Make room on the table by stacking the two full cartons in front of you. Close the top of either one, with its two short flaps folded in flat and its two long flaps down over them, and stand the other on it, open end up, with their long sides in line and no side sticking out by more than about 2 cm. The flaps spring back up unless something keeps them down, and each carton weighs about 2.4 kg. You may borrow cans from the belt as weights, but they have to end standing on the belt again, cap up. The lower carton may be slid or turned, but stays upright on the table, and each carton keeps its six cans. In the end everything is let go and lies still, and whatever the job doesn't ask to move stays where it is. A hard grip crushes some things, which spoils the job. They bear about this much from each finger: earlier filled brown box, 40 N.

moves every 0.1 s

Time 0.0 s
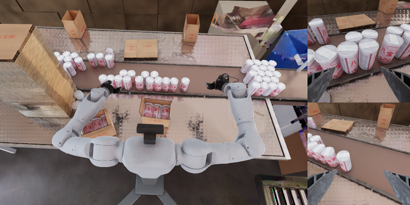C560 R606736435472559575594502534082e619700308 L434764445527556578595499468082e389720322

R494502494500498501500 L504499497499503500500
R488503488500496501500 L507498493498506501500
R475508473500491502500 L514495486496513502484
R464511461500487503500 L522493479495519503484
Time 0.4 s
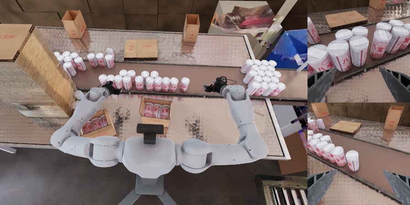C560 R597736429462557573590505543082e619696304 L439763440537560571589499454072e388717323

R459516452499485502500 L524491476495521504478
R458517450499485502500 L526491474494523505486
R457517450498485503500 L527490474495523505479
R457517450498485503500 L527489476496523505485
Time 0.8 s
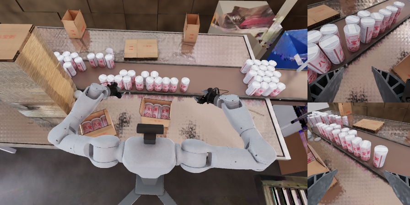C560 R578742410444554563578508562082e620687295 L450760429553569550569499428046e387713325

R456516451498485503500 L527490475496524506479
R455515450498484504500 L528489475496524506485
R455514451498484504500 L528489475496523507479
R456515451498485503500 L529490475497523507485
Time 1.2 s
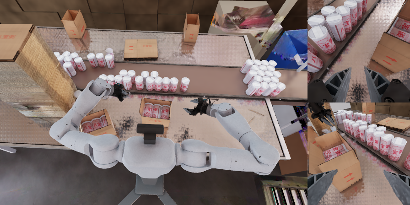C560 R559747391429551548562513577082e619682292 L460757417559577525541499409020e389710331

R456514453498485503500 L529490477498523506484
R457513455498486503500 L528490477499522506490
R469509468498490503500 L520492485500515504489
R480506478498493502500 L513494490500510502494
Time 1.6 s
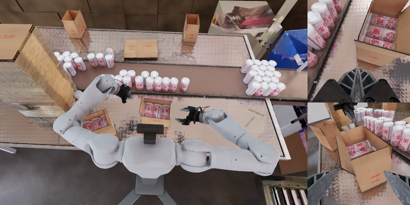C560 R544752377420550534547517586082e619681292 L469754409557581509516500401000e391709338

R491503490499497501500 L506498495500505501500
R496501496 L503499499
hold
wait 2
R494507499 L512503499
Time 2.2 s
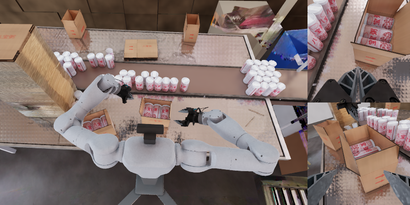C560 R542752375419549533546518587082e619683292 L470754408557582508513500401000e393709339

R489514497500501500500 L524506497
R472514498 L541510493
R460510501 L550514491499502500500
R457513502 L548521490
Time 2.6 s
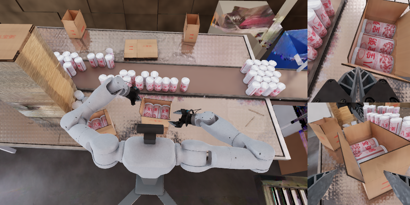C560 R532758376420550534548517586082e620689296 L486758406557582508513500401000e398713344

R463519503 L540526492
R474521502 L527527493
R482521500 L519525494
R494513510 L508516498
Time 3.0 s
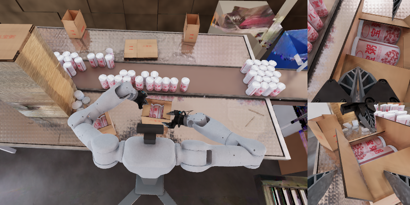C560 R523766377419549533546518587082e619701302 L496767404557582507512500401000e403719347

R500505519 L503507498
R505499530 Le498494501
R505498535 Le497493501
R505498534 L498501501
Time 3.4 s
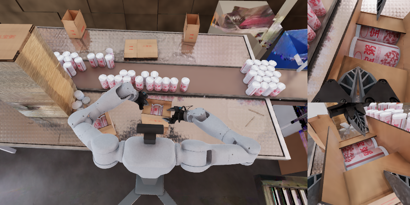C560 R524767387419550532546519587082e618707306 L496768404557582506512500401000e403718348

R504498530
R502497519
R501497509
R501498503
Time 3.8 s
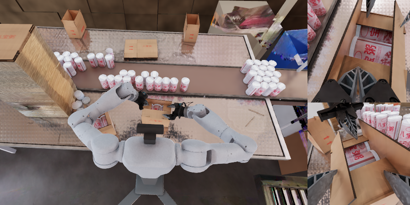C560 R525767392419549532546519587082e616710310 L496769404557582506512499401000e403718348

R502499502
R502499503
R501499502
R501500502
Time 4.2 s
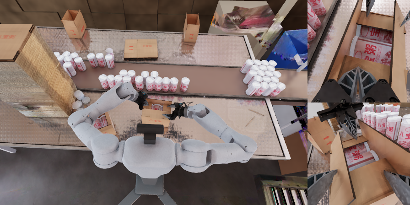C560 R525766393419549533546518587082e616710309 L496769404557582506512500401000e403717348

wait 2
R509500501 L496491500
R517500500 L492483501500499501500
R525501500 L483470500501498501514
R529503499 L477461498501497501505
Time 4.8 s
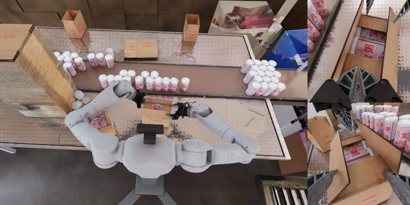C560 R532766393419549533546518587082e617708308 L491761404556583507514499401004e399714345

R521508501 L465466487501496502505
R511512502 L459475476500496503500
R503509500 L451483466500496503509e466470453
R499505498 L448486462500495503507e467466444
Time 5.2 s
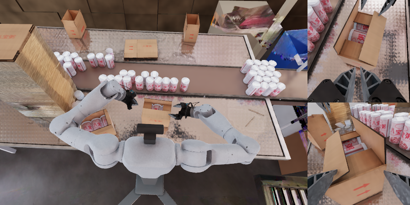C560 R536768394420549534547517587082e617707307 L475751394553584510519500402009e388703332

R499503498 L443489460500494505511
R499502497 L444490460499495504508
R499502497 L444494459499495504512
R499502497 L443497459499494504508
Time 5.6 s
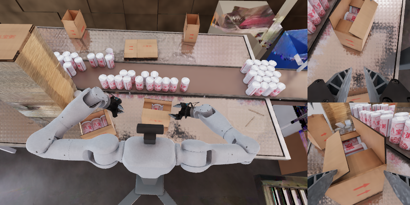C560 R536769394420549534547517587082e617707307 L453747378549586513525501403023e380688305

R499502498 L443500458498494504511
L442503457498493505508
L443505457498493504511
L444507456498494504508
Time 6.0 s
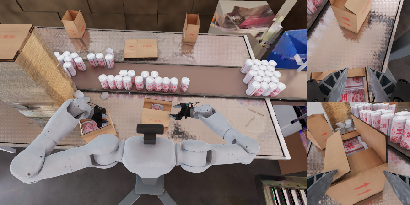C560 R536769394420549533547518587082e617707307 L430748362544589516532501405036e386672280

L446508459498494504511
L448509461498494503508
L462507472498495502506e519483480
L475505481498496501500e512487490
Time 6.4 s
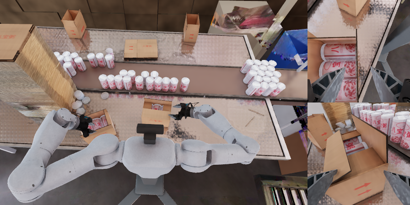C560 R536769394419549533547518587082e617707307 L412750350540590517538501408046e394665268

L489503490
L496502496
hold
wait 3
L501508501
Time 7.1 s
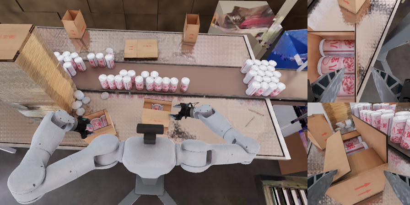C560 R536769394419549533546518587082e617707307 L410751349539591517539500408046e394664268

L502516503
L505528506500500500486
L506536508500500500486
L507531505499501499478
